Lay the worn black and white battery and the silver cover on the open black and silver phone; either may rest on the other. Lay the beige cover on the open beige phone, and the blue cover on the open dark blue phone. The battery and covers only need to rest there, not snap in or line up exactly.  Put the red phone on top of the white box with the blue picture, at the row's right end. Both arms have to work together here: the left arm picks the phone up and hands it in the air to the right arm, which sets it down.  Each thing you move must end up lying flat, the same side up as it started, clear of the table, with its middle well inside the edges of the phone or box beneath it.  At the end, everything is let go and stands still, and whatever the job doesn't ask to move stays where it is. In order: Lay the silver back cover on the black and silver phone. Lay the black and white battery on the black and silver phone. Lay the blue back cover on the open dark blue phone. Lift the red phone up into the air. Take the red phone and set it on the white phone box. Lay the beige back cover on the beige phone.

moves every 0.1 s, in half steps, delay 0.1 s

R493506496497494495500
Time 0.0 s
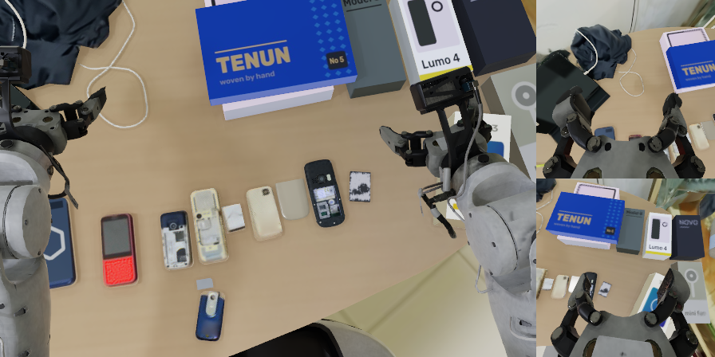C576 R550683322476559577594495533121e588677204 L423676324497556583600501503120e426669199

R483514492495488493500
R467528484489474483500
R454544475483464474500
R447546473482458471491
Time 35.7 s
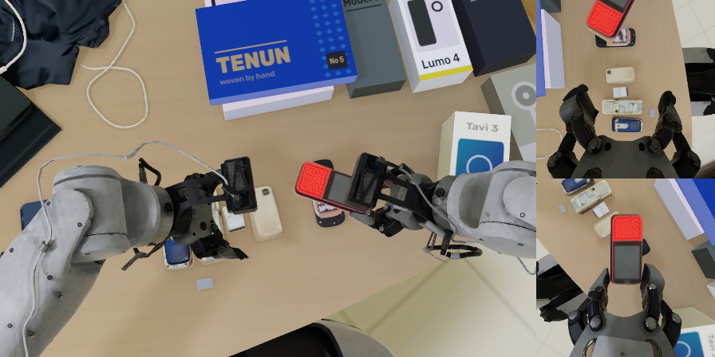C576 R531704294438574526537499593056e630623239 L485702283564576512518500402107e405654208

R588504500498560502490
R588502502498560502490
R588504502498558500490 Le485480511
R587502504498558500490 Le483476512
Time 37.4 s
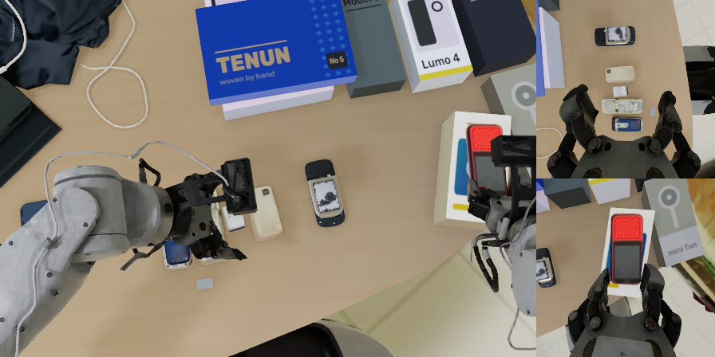C576 R581705300500575566600499501056e638615223 L485702283563577512518500402107e400647212

R500516498
R502516498
R500514498
R500514498
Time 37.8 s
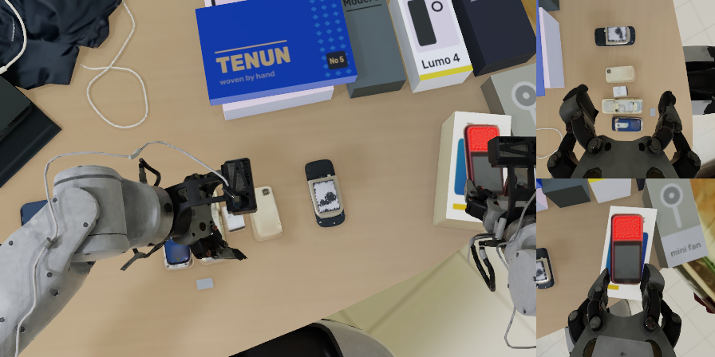C576 R581707301500575566600499501056e637616224 L485702283563577512518500402107e400647212

R500510498500500500520
R500508498500500500520
R503506497498500500515
R501506496
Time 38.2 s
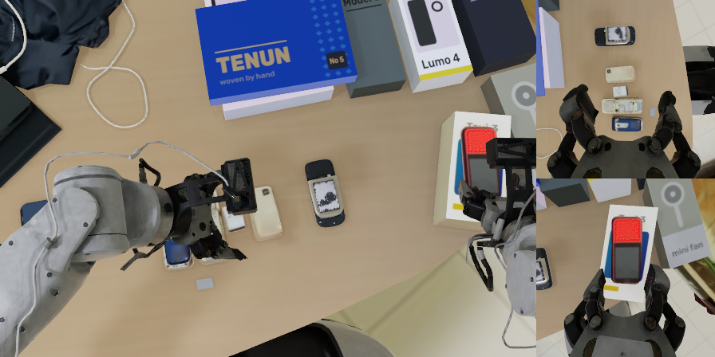C576 R581709301500575567600499501073e637617225 L485702283563577512518500402107e400647212

R502502498
hold
hold
R502472498 L505510505498500508500
R502444498 L508522508496500516500
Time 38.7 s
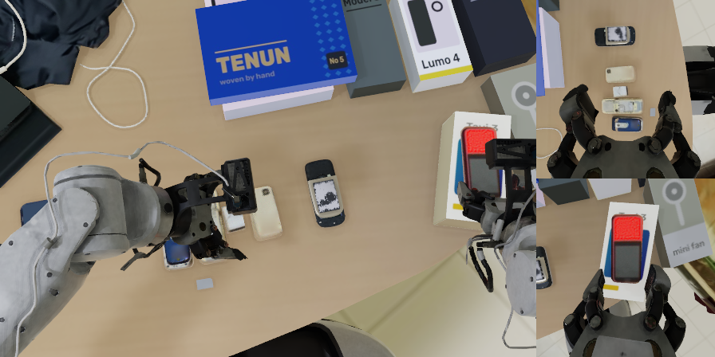C576 R581708300500575566600499501074e637616224 L485702283562577512518500402107e401647213

R495432495502500500510 L521546515492498533500
R495438487502500500510 L530568523491496549500
R495446466502500502532 L540570524490496551500
R497452450502500502527 L537572525488496551500
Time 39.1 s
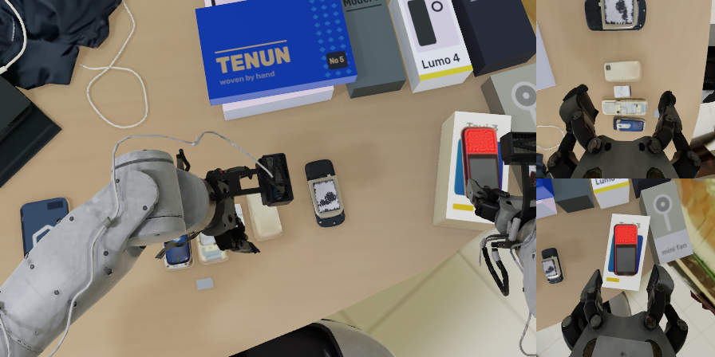C576 R582697298500575566600499501088e639611218 L489713287539592508521500402107e412649223

R498472456500500500526 L526556520491498539500
R497488469500500500513 L517536514496498528500e561482547
R496498483500500500507 L502518509497498514500e527482527
R496502489 L499506506
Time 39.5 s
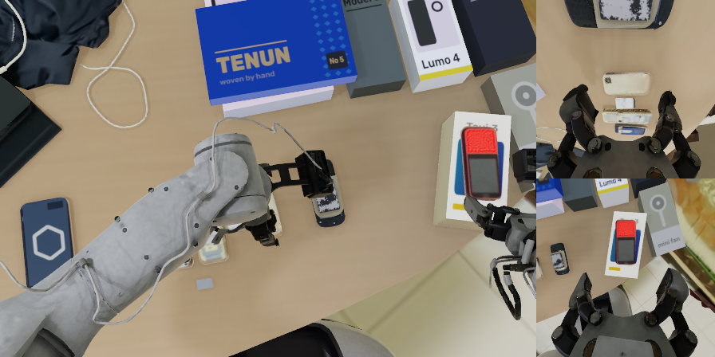C576 R582692291501574567600499500119e640606212 L494723290516599504523500403107e428649235

R495502493 L497502503
R495502495
R495500495
R495500495
R495500495
R495500495
R495500495
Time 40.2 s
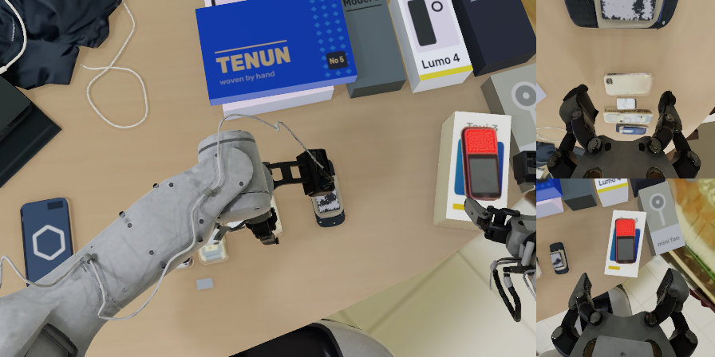C576 R582692291501575567600499500119e640606212 L494723290515599503523500403107e429648236

R497502495
R499502496
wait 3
L501506494502498500500
L504512491502496500500
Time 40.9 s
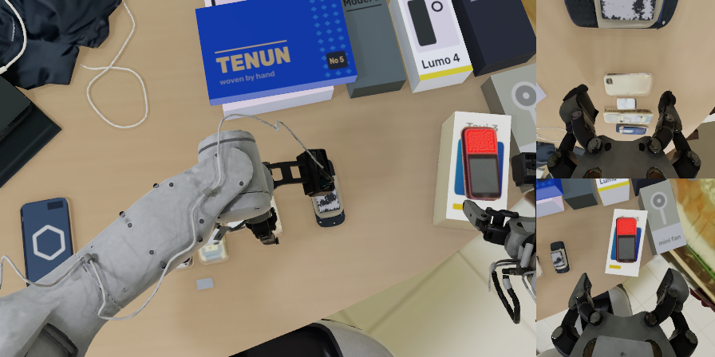C576 R581692290500575566600499500119e640606212 L494723290514599504523500403107e429648236

L505518489
L503518495e499492506
L501518496e500488510
L496514501
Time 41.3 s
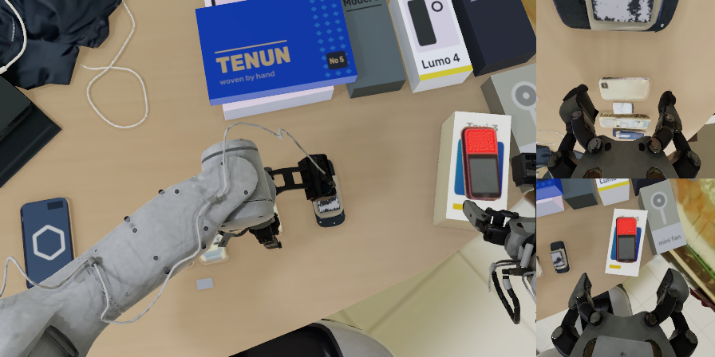C576 R582692290500575566600499500119e640606212 L495726289515599504524500403107e429648236

L496514501
L500514500
L502514498
L501510496498500500465
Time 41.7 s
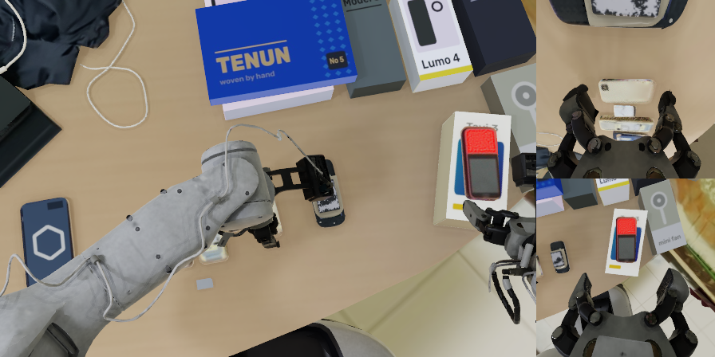C576 R582692290500575566600499500119e640606212 L494729290514599504525501403107e429647236

L500504498498500500465
L502502498500500500477
L502502498500500500485
L500502498500500500485
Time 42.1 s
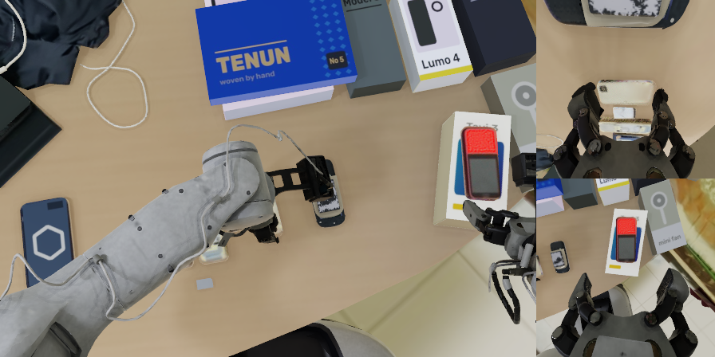C576 R581692290500575566600499500119e640606212 L494729289514599504524500403088e429647236

L500500498500500500485
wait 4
L500472500
L500444500
L485444503
L464462496
L416488481500506500490e421472480
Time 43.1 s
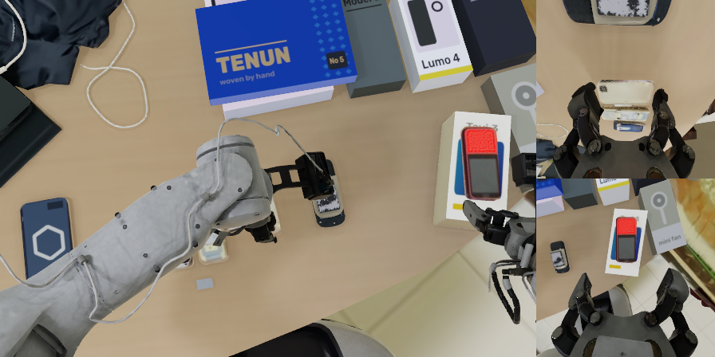C576 R581692290500575566600499500119e640606212 L492721288514599504524500403088e424645236

L383502471500512498490e399466465
L394512478500510502490
L434514483
L476508490
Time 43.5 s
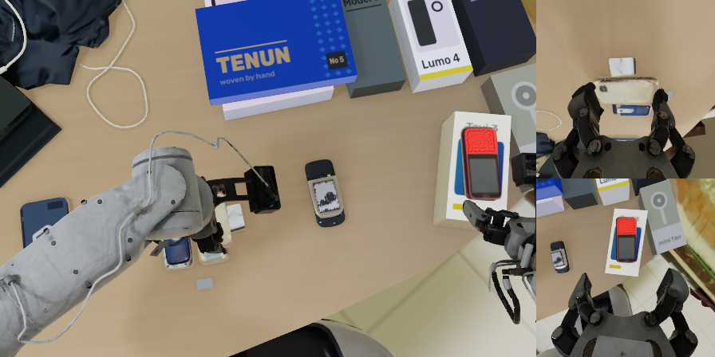C576 R581692290500575566600499500119e640606212 L473722284514599503519500402088e410641230

L491504494
hold
hold
hold
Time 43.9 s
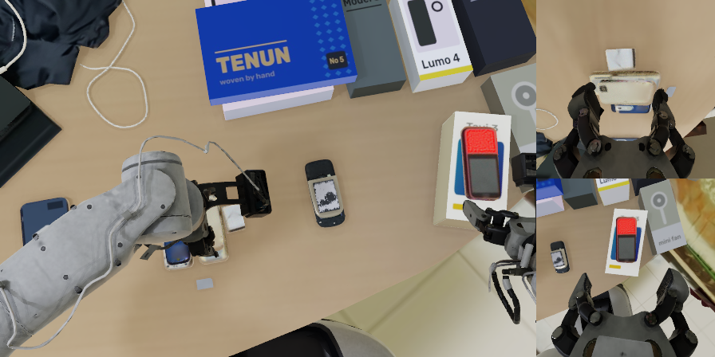C576 R581692290500575566600499500119e640606212 L470722283514599502518500402088e408640229

L500508500500502498490
L500512500
L496516499500502500490
L498512500
L500512500
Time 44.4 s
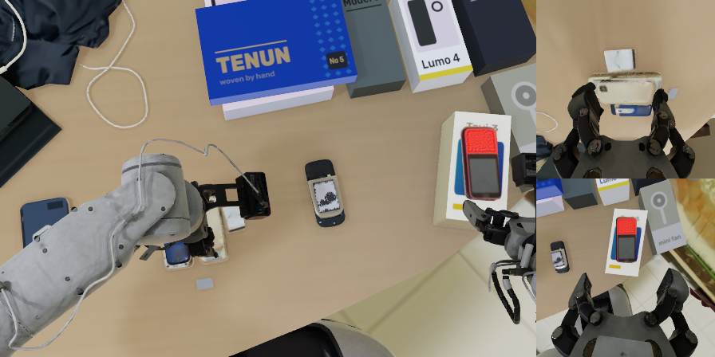C576 R581692290500575566600499500119e640606212 L470724283515599503517500401088e408641228

L500512500
L500508500500500502514
L500504500500500500513
L500502500500500500510
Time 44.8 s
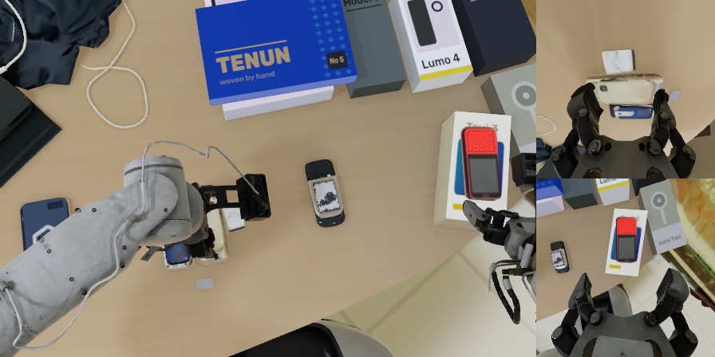C576 R581692290500575566600499500119e640606212 L470726283515599503516500401094e408641228

hold
hold
hold
L498472500
L498444500
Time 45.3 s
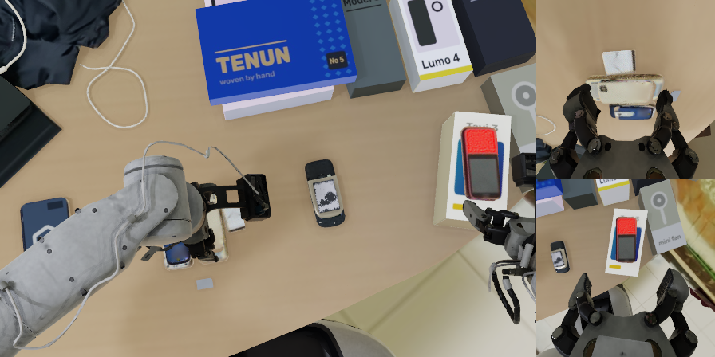C576 R581692290500575566600499500119e640606212 L470726282515599502516500401099e408641228

L492424506
L483424504
L459424501502500500516
L439424496502500500516e445440481
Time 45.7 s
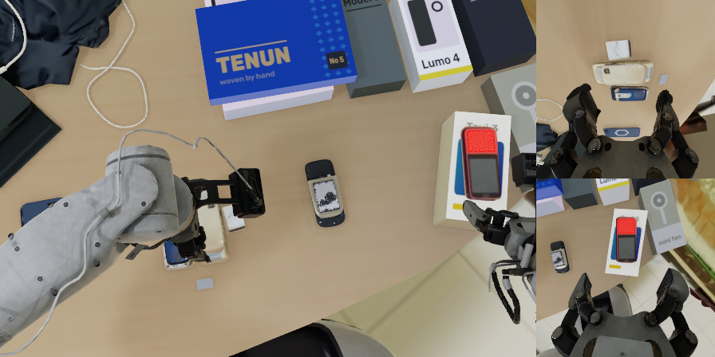C576 R581692290500575566600499500119e640606212 L467712282514599501516499401102e403636228

L447450500504500501514e455446483
L465478500504500501506
L486494497
L496496499
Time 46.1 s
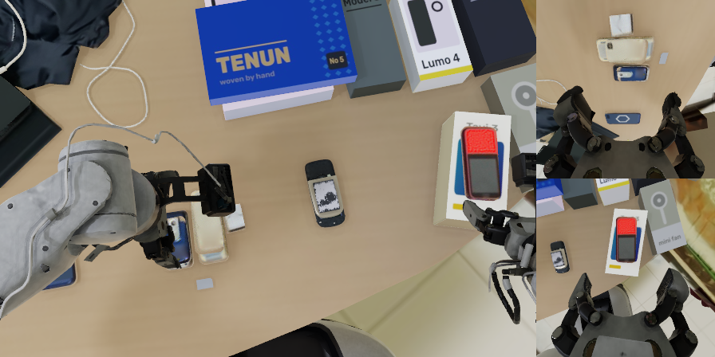C576 R581692290500575566600499500119e640606212 L458704281514599503517500401119e396628225

hold
hold
hold
hold
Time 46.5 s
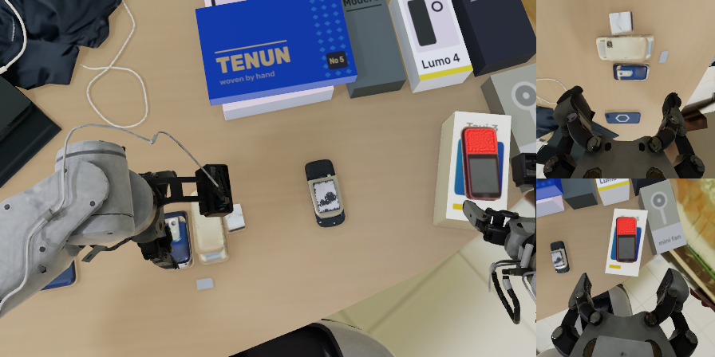C576 R581692290500575566600499500119e640606212 L458704281514599503517500401119e395628224

hold
hold
hold
hold
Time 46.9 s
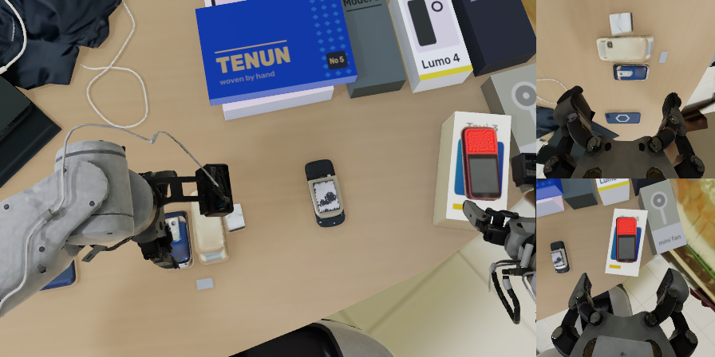C576 R581692290500575566600499500119e640606212 L458704281514599503516500401119e395628224

hold
hold
hold
hold
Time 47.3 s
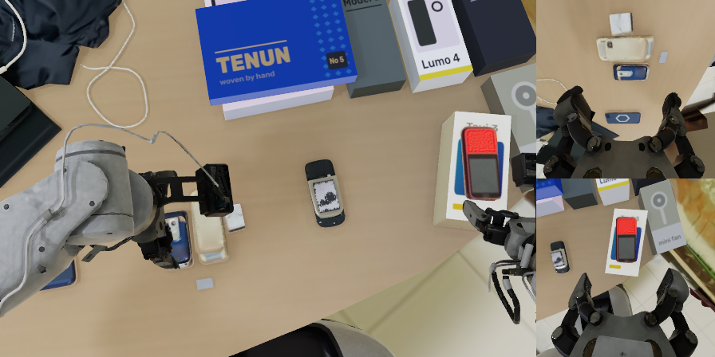C576 R581692290500575566600499500119e640606212 L458704281514599503516500401119e395628224

done
